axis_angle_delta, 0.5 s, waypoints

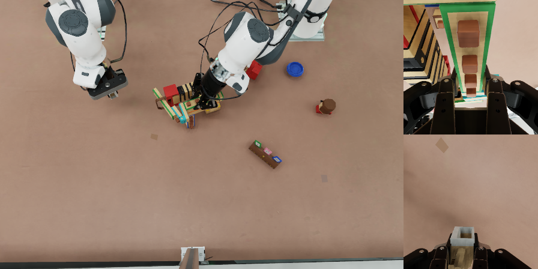R 418 -294 160, 3 -3 -100, 50 -87 4, 28. L 478 12 185, 18 -47 -86, 94 33 1, 32. Camera 885 16 1050, -32 2 -95, 1 100 2

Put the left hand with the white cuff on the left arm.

right position: -3.1 12.9 1.6; rotation: 0.23 0.46 0.86 4.7; gripper: 0.0
left rotation: -0.24 0.89 0.40 0.1; gripper: 0.0
